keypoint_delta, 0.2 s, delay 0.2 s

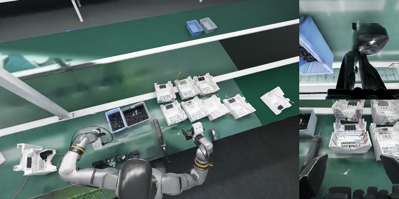R 257 858 216, -29 61 73, 94 4 34, 82. L -318 947 199, -11 93 36, -96 -1 -27, 7. Camera 1031, 2 91 42, 100 -2 0

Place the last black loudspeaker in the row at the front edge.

R500500500 L505504502478499484458499492
